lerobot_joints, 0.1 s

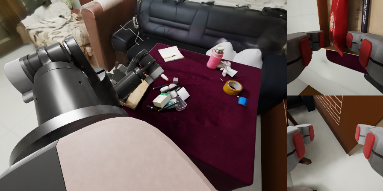R joints -108 91 -112 111 -28 -49 -154, 538 -418 40, 75 -1 -66, -1 -100 1, 106. L joints -97 -94 91 -109 35 126 -14, 198 649 58, -22 41 -88, 42 -78 -47, 59. Torso joints 118. Base. Head 58 52. Camera 42 66 776, 33 52 -79, 85 -53 0
{"right_j1.pos": -108.4, "right_j2.pos": 91.0, "right_j3.pos": -111.6, "right_j4.pos": 110.8, "right_j5.pos": -28.1, "right_j6.pos": -49.1, "right_j7.pos": -154.3, "right_grip.pos": 100, "left_j1.pos": -97.4, "left_j2.pos": -94.3, "left_j3.pos": 90.8, "left_j4.pos": -108.7, "left_j5.pos": 35.2, "left_j6.pos": 125.8, "left_j7.pos": -13.8, "left_grip.pos": 56, "t1.pos": 118.1, "forward.pos": 0.0, "left.pos": 0.0, "turn_left.pos": 0.0, "pan.pos": 58.0, "tilt.pos": 51.9}

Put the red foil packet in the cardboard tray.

{"right_j1.pos": -108.4, "right_j2.pos": 91.0, "right_j3.pos": -111.6, "right_j4.pos": 110.8, "right_j5.pos": -28.1, "right_j6.pos": -49.1, "right_j7.pos": -154.3, "right_grip.pos": 100, "left_j1.pos": -98.6, "left_j2.pos": -94.6, "left_j3.pos": 91.7, "left_j4.pos": -109.4, "left_j5.pos": 36.0, "left_j6.pos": 127.9, "left_j7.pos": -13.3, "left_grip.pos": 55, "t1.pos": 118.1, "forward.pos": 0.0, "left.pos": 0.0, "turn_left.pos": 0.0, "pan.pos": 57.9, "tilt.pos": 51.9}
